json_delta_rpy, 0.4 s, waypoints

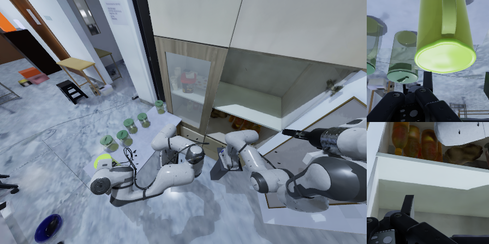R -163 -379 659, 63 -16 -76, 26 97 1, 89. L -247 673 335, 40 55 -73, -81 58 0, 57. Camera -454 136 1104, 63 2 -78, 2 -100 -1

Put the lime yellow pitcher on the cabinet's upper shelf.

{"right": {"position": {"x": -0.9, "y": -1.0, "z": 2.0}, "rotation": {"roll": -0.3, "pitch": 0.2, "yaw": 0.2}}, "left": {"position": {"x": 39.0, "y": 63.7, "z": -136.0}, "rotation": {"roll": 3.0, "pitch": -1.9, "yaw": 0.8}}}
